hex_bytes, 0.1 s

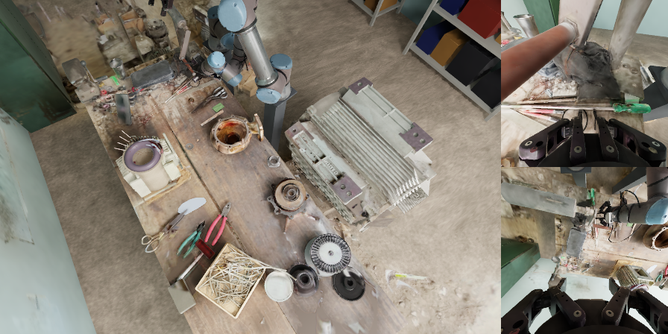R -410 870 1213, -40 85 -33, 67 3 -74, 87. L -296 1297 1226, -46 81 37, 62 0 78, 23. Camera 1314, 1 89 45, 100 -1 0

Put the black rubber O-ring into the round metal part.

8008008008008008000007F380080A800800800BE2
